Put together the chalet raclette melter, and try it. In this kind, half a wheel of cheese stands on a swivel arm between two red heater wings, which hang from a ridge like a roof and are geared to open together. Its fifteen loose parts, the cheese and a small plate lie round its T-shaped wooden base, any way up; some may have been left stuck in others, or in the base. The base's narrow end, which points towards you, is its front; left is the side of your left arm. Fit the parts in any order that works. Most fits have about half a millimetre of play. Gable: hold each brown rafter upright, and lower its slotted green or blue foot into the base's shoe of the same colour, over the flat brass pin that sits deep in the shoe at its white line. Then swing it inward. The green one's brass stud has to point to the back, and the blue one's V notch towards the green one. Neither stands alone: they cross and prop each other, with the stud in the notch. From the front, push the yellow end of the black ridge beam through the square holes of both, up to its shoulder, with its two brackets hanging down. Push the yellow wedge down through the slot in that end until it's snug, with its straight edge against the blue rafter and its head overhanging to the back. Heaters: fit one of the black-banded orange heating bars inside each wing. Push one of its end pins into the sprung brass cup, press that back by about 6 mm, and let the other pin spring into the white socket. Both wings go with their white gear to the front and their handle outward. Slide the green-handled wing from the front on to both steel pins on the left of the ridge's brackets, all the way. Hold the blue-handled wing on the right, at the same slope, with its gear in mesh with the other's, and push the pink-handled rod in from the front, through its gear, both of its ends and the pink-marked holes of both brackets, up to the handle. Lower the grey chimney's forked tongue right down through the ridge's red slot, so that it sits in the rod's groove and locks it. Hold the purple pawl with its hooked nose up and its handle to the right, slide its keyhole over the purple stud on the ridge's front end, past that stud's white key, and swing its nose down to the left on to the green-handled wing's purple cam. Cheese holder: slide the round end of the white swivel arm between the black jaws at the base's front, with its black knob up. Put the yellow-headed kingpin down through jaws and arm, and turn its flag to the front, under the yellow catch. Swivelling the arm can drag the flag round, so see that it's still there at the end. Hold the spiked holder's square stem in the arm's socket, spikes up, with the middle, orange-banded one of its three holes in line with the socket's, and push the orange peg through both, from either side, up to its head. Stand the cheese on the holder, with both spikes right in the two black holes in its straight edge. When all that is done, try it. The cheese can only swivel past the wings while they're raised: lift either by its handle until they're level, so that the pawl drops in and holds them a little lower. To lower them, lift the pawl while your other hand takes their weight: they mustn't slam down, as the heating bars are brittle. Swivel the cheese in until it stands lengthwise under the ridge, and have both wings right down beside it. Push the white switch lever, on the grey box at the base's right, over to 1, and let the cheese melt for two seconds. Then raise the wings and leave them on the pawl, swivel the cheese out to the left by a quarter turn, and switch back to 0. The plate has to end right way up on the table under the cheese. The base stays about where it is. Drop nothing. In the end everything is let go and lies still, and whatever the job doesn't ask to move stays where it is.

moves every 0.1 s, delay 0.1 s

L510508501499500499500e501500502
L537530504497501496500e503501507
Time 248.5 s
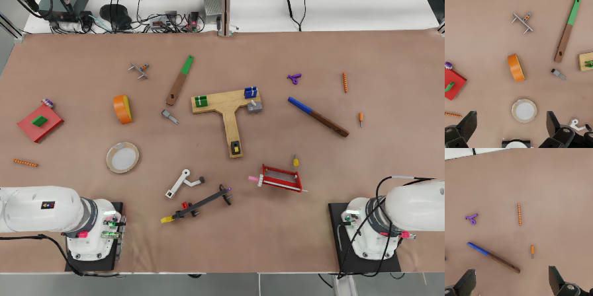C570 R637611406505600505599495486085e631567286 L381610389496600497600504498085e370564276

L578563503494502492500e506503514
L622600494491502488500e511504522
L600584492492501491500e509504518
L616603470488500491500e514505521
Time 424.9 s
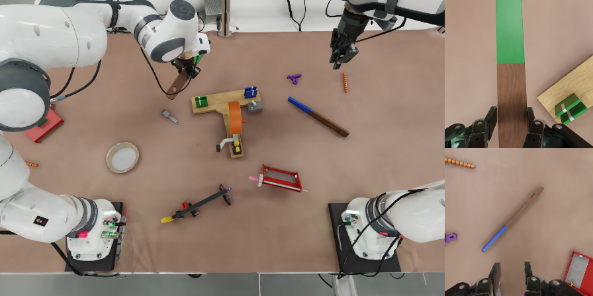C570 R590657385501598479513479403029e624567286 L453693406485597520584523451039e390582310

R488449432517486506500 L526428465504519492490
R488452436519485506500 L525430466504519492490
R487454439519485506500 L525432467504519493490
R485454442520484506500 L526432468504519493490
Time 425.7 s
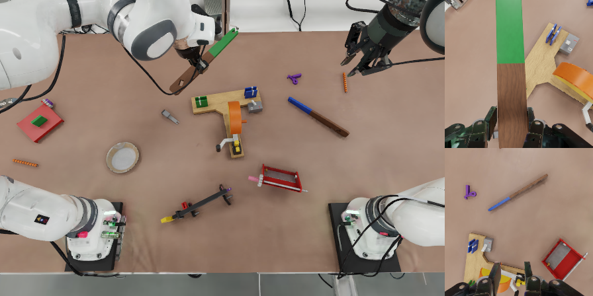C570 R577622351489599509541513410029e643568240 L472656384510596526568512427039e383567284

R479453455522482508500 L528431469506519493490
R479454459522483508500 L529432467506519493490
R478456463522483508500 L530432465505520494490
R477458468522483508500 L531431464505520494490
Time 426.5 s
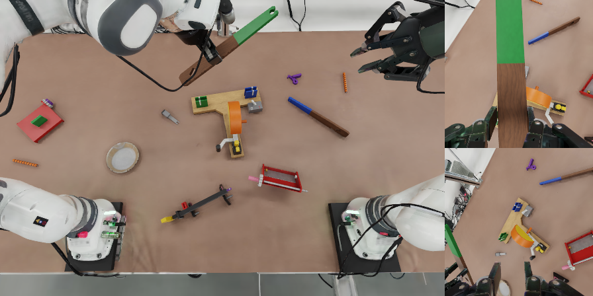C570 R561590329464585538562552442029e659582221 L490620363536590527543509410039e378564265

R475465487521483507500 L534428463504520494490
R478471491520484507500 L531435467503519494490
R481477494518486506500 L527441471503517495490
R484481495516488505500 L525446474503516496490
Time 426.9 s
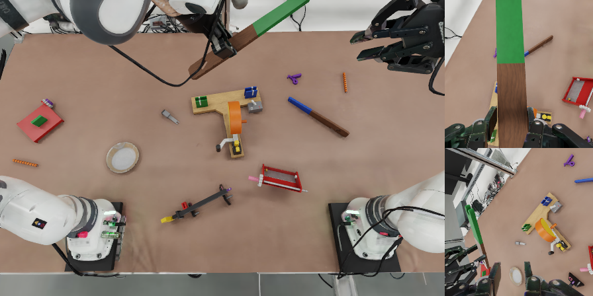C570 R553578326450574545565566464029e663584221 L499603353546585523530510405039e376564262

R490489497512492503500 L518460482502513497490
R491490499512492504500 L518460481502513497490
R489488501513490504500 L519459480502514497490
R487486501514489505500 L522454478503515497490
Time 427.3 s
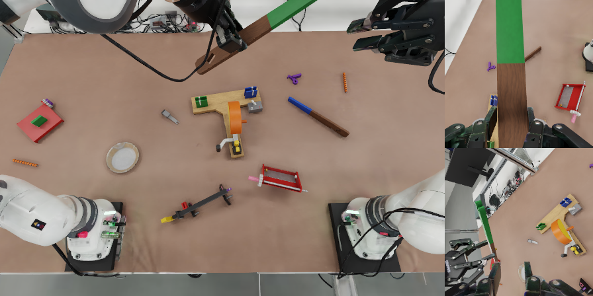C570 R548572326443567548565572477029e665584222 L504593347552583521522510403039e376564262

R491491500511491504500 L519461482502512497490
R488490504512490504500 L515471489501510498490
R486489508513490504500 L511482495501508500490
R484489511513489504500 L509488498500507501490
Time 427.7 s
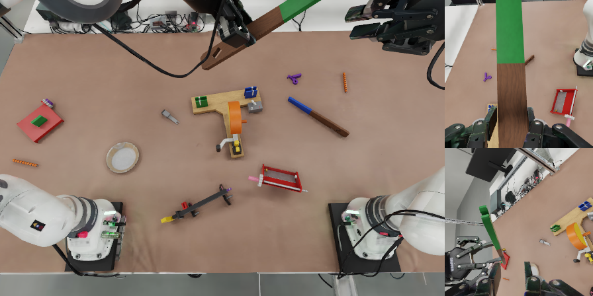C570 R545567327435559549563577491029e668584225 L507585342556581519516512402039e376564262

R487495509510492503500 L508490499500506501490
R487497509508493502500 L509489499500506500490
R488498509508494502500 L509489499500506500490
R488498509508494502500 L509489499500506500490
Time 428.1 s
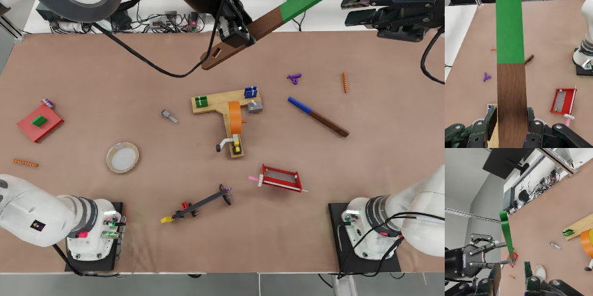C570 R542564330430552548561579502029e670583228 L507585342556581519516512402039e376564262

R489499509507495502500 L509489499501506500490
R490500508507495501500 L508489500501506500490
R491500507507496501500 L508489500501506500490
R491499507507496501500 L508489500501506500490
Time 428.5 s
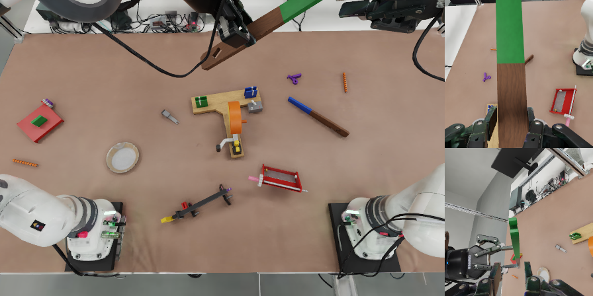C570 R540562333427549548559580509029e670581231 L507585342556581519516512402039e376564262

R492500506506496501500 L508489500500506500490
R494501503505497501500 L508489500500506500490
R495501501504497501500 L508489500500505500490
R496502499504498501500 L508489499500504500490
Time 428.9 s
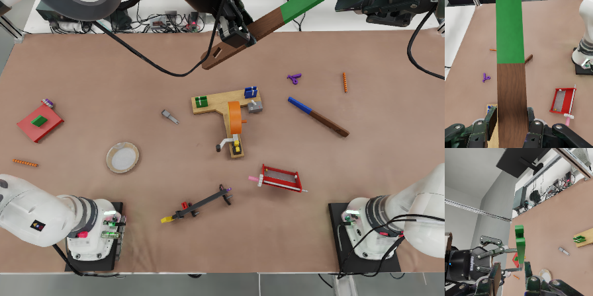C570 R538562335425547547558581512029e670580234 L507585342556581518514512402039e377564262

R496502499504498500500 L507488499500504500490
R497502499503499500500 L507488498501504500490
R497502499503499500500 L506488498501504500490
R497502499503499500500 L506489499501504500490
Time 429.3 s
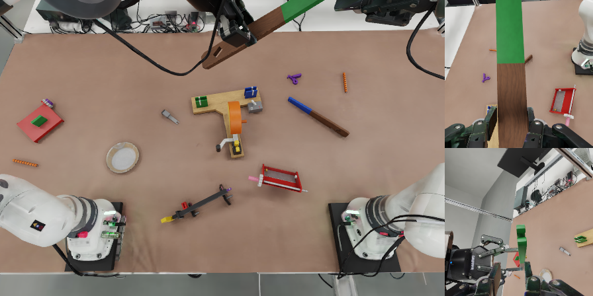C570 R538562335425546547558581513029e670580234 L507585342556581517514512402039e377564263

R497502499503499500500 L506489499501504500490
R497502499503499500500 L506489499501504500490
R497502499503499500500 L506489499500504500490
R497502498503499500500 L506489499500504500490
R498502498 L506490499500503500490
R499501498 L506492500
